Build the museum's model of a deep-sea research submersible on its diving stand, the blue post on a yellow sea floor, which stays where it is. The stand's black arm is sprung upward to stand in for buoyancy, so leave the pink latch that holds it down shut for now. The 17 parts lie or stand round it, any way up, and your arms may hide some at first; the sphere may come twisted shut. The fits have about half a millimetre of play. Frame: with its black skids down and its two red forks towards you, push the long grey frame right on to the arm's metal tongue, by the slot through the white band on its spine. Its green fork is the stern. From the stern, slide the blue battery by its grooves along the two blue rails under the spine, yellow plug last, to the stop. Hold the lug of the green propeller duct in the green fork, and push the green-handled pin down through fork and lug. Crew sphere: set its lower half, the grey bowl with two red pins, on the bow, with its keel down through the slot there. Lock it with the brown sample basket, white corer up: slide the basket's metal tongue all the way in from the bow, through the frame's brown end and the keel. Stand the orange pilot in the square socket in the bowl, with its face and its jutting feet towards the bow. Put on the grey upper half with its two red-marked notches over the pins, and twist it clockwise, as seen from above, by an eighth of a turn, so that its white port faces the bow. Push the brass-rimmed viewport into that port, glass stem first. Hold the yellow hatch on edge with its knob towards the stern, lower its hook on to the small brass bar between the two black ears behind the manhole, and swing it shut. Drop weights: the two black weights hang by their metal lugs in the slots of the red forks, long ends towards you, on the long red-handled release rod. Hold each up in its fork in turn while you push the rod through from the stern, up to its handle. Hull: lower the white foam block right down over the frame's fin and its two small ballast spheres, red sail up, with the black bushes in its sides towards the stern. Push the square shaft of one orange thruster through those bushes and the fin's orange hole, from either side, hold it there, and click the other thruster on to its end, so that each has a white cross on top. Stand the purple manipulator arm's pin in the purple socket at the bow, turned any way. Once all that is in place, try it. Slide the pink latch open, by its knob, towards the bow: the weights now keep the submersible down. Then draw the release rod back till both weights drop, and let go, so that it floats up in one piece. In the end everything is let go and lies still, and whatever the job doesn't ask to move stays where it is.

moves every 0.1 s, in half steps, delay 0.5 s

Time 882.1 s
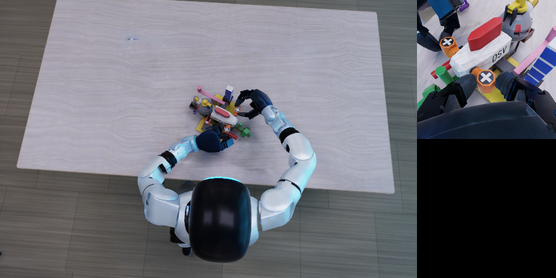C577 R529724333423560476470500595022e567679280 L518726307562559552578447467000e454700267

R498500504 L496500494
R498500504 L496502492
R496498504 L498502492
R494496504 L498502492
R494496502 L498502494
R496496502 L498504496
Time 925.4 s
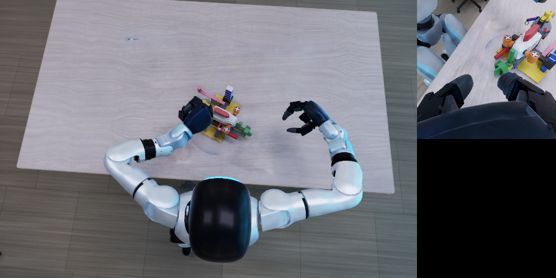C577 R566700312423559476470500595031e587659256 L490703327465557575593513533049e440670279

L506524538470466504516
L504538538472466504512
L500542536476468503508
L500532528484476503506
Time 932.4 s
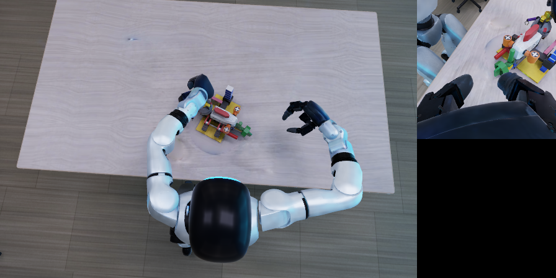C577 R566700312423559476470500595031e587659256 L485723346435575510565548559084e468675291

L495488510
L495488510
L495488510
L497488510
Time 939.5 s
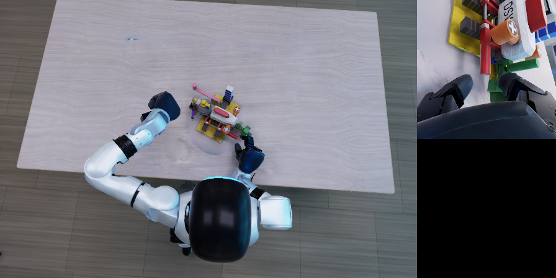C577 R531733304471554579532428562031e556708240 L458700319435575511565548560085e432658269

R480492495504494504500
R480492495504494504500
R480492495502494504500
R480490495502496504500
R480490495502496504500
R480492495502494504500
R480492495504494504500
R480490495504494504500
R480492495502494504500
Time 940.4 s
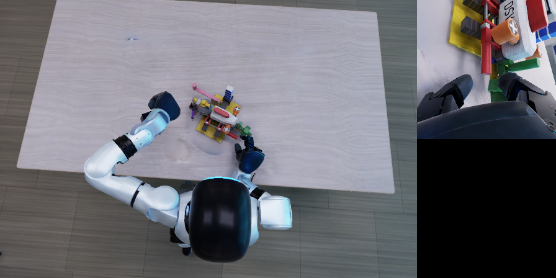C577 R531733304470554579532428562031e556708240 L458700319435575511565548560085e432658269

R480490495502494504500
R478490495502494504500
R478490495502494504500
R480492495502494504500
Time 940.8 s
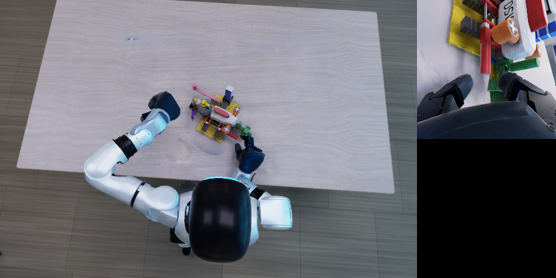C577 R531733304471554579532428562031e556708240 L458700319435575511565548560085e432658269

R480492495502494504500
R468492498502492506500
R460494502502490506500
R456496503502488506500
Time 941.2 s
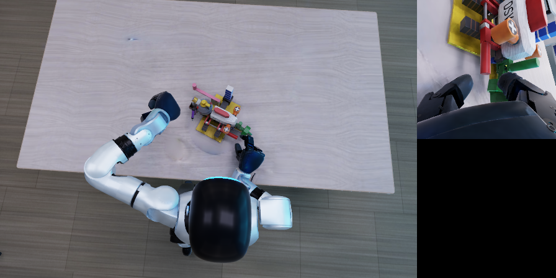C577 R531733304471554579532428562031e555708240 L458700319435575511565548560085e432658269

R464496498502488504500e475506487
R468498498502490504500e473506484
R472496504504492504500
R474498507504492502500
R472498508504494504500
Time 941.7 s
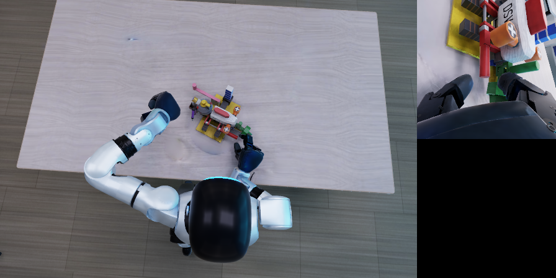C577 R529733306469554579532428562031e554708240 L458700319435575511565548560085e432658269

R472498508504494504500e472504496
R474494503504494504500e475504491
R480492497504494502500
R480490495502492502500
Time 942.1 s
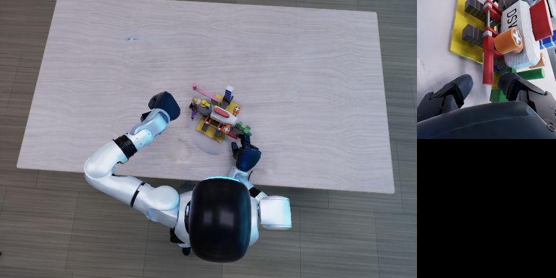C577 R527734307468554578531428563031e551709240 L458700319435575511565548560085e432658269

R480492493502494502500
R478492493502494502500
R480492493502494502500
R480492493502494502500
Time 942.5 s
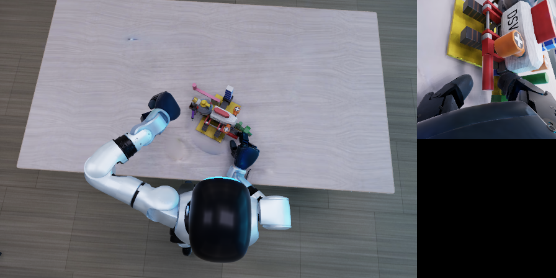C577 R526735308468553578532428562031e548709240 L458700319435575511565548560085e432658269

R480492493502494502500
R480492493502494502500
R480492493502494502500
R478492493502494504500
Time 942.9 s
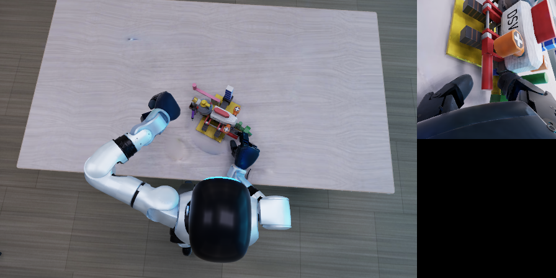C577 R526735308468554578531428562031e548709240 L458700319435575511565548560085e432658269

R478492493502494504500
R478492493502494504500
R478492493502494504500
R480492493504494504500
R482490495504494502500
R486492497
R490494499
R492496498
R492496498
R492496498
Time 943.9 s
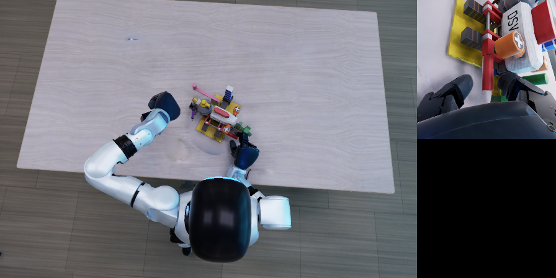C577 R526735308467553578531428562031e548709239 L458700319435575511565548560085e432658269

R492496498
R492498498
R496498498
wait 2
R504502500
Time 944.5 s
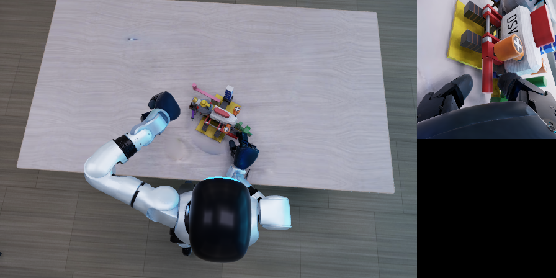C577 R525734308466553578531428562031e548709239 L458700319435575511565548560085e432658269

R510506501498502498500
R514508503
R510508501
R506506502e494500492
R504502502e492500492
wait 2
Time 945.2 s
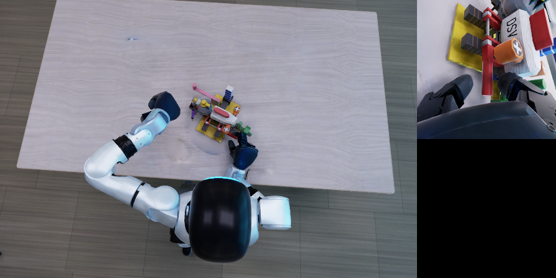C577 R524734308466552578531428562031e548709239 L458700319435575511565548560085e432658269

hold
hold
R504502500498502498500
R506504502
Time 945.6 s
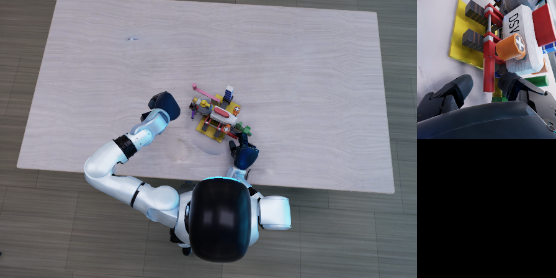C577 R526735308466553578530428562031e547709239 L458700319435575511565548560085e432658269

R506504502498502498470
R504502502500502498470
R502502502500502500481
R502502500500502500490
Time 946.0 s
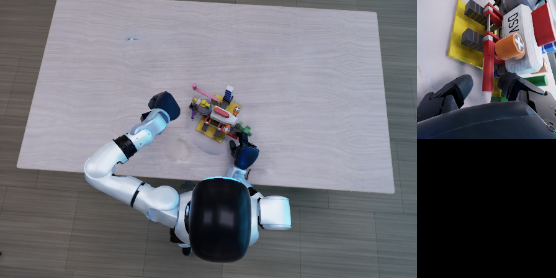C577 R526735308466553578530428563031e547709239 L458700319435575511565548560085e432658269

R502502500498500498490
R502502500498500498490
hold
hold
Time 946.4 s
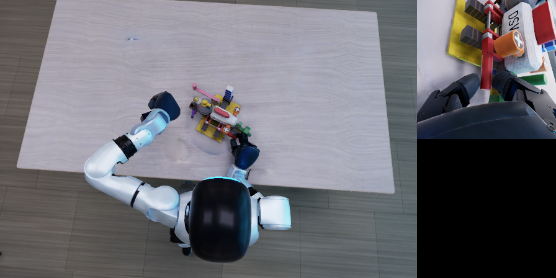C577 R526735308467554578531428562014e547709239 L458700319435575511565548560085e432658269

hold
hold
hold
R504502498
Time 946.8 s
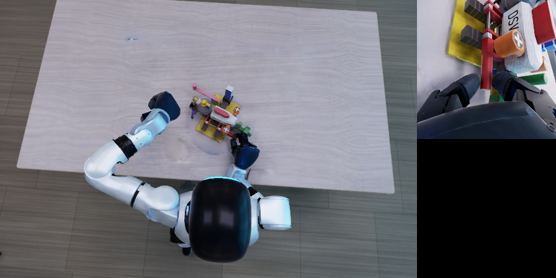C577 R526735308467554578531428562014e547709238 L458700319435575511565548560085e432658269

R504500498
R504500496
R510500493
R514500491e497498480
R516500491e495498478
R516500493
R500500500
R500500500
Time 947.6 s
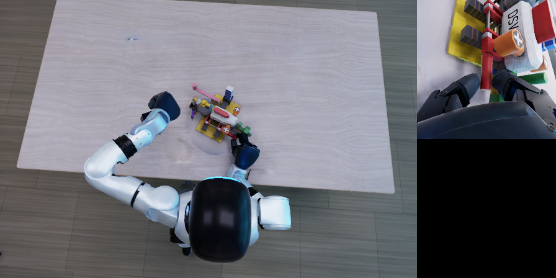C577 R527735308467554577531429563013e547709238 L458700319435575511565548560085e432658269

hold
hold
hold
R502500500
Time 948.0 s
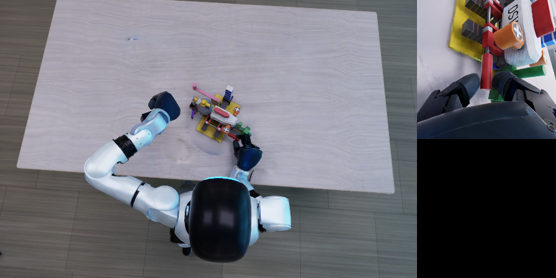C577 R529735307467554577530428563013e547709235 L458700319435575511565548560085e432658269

R502500498
R504500498
R504500498
R508500496
R512500493
R516500491
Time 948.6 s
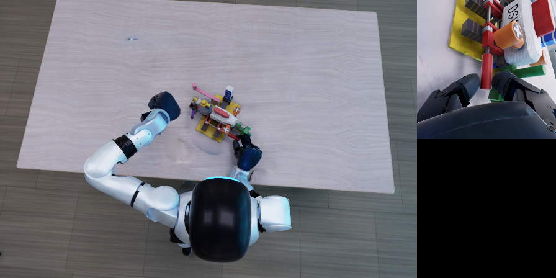C577 R529735307468554577530429563013e547709235 L458700319435575511565548560085e432658269

R516500491
R516500491e499496482
R518500491e497496482
R518500491
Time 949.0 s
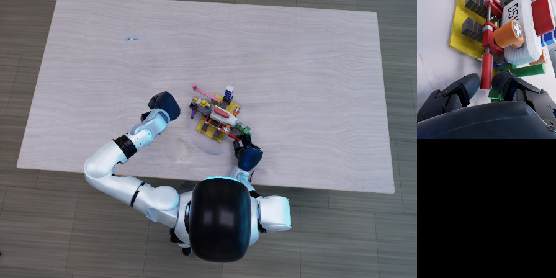C577 R530735306467554577530428563013e548709234 L458700319435575511565548560085e432658269

R516500493
R516498491
R518500491
R518500491
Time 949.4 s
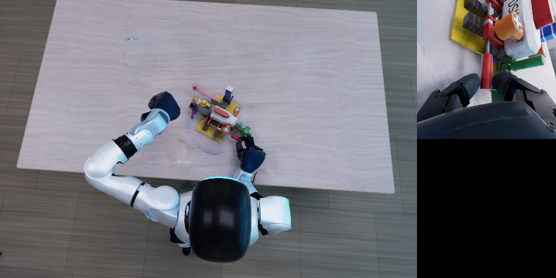C577 R532735304467555577531429563013e549708233 L458700319435575511565548560085e432658269

R518500491
R518500491
R518500491
R518500491
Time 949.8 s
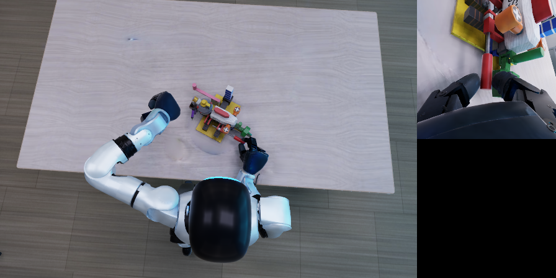C577 R535735303467555577530429563013e550708231 L458700319435575511565548560085e432658269

R518500491
R520498491
R520498491
R520498493e499496486
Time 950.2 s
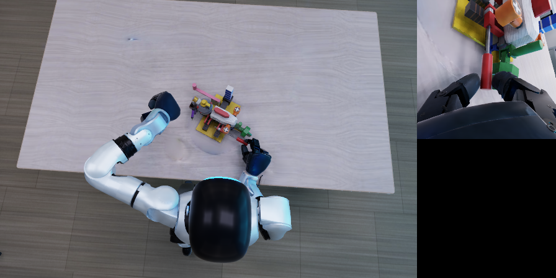C577 R537735302467554577530428563013e551707229 L458700319435575511565548560085e432658269

R520498493e499496488
R516498495
R512500495
R510498495
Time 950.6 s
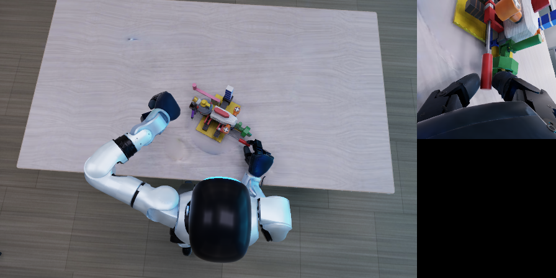C577 R539735301467554577530428563013e553707228 L458700319435575511565548560085e432658269

R510500495
R508498498
R506498498
R506500498
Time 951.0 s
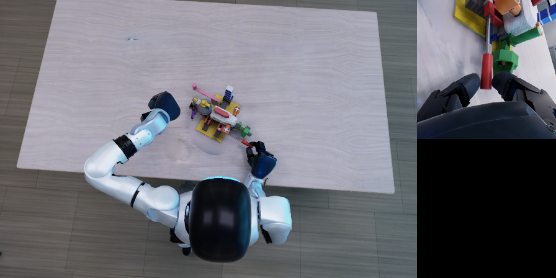C577 R541735300467554577531429563013e553706227 L458700319435575511565548560085e432658269

R506500500
R506500500
R506500498
R506500498
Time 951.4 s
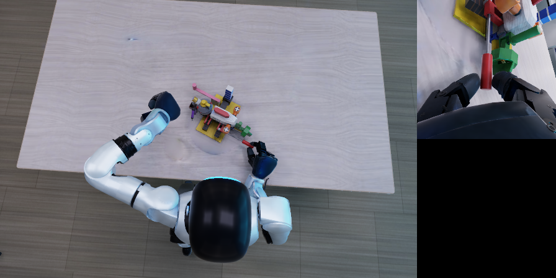C577 R542735299467554577530428563013e553706226 L458700319435575511565548560085e432658269

R506500498
R504500498
R506500498
R504500498
R504500498
R504500500
R504500500
R504500498
R506500498
R506500498
R504500498
R504500498
R504500498
R504500498
R504500498
R504498500
R504500500
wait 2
R504500498
R504500498500500500529
R504500500500500500529
R506500498500500500522
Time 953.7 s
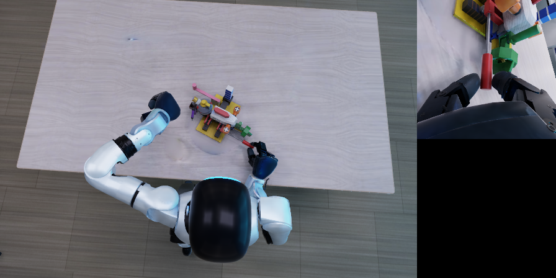C577 R542735299467554577530428563013e553706226 L458700319435575511565548560085e432658269

R508498496500502500515
R516496493500502500510
R520492491500502502508
R529490486500500502506
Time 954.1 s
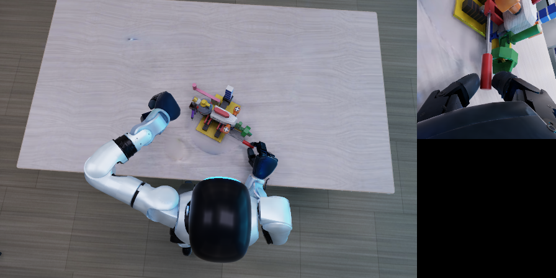C577 R542735299467554577530428563021e554706226 L458700319435575511565548560085e432658269

R533488484502500502506
R539486484502500502505
R537486484502502502505
R533484486502502502505
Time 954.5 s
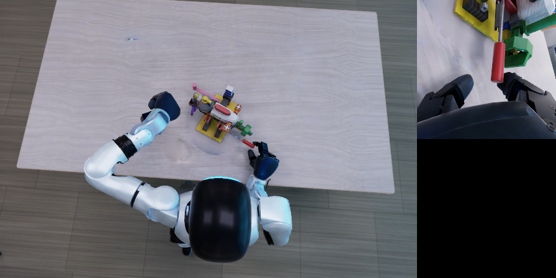C577 R545735298468555577530428563030e555705225 L458700319435575511565548560085e432658269

R527488488502500502505
R525490491502500502505
R522492493500500500505
R520492493500502500505
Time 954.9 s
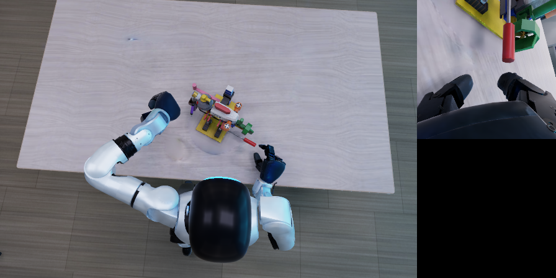C577 R550733295467555577530429563031e558702222 L458700319435575511565548560085e432658269

R520492493
R520492493
R518494493e500496492
R514494497e496498492
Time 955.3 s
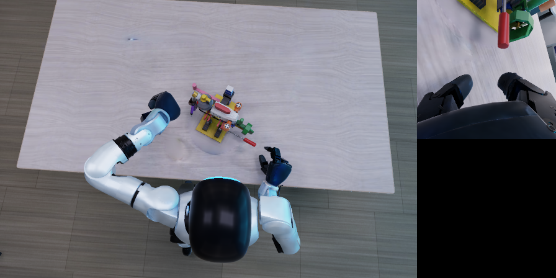C577 R554732293467554577530428563032e561700220 L458700319435575511565548560085e432658269

R508496500
R504498500
R504500498
R504500500
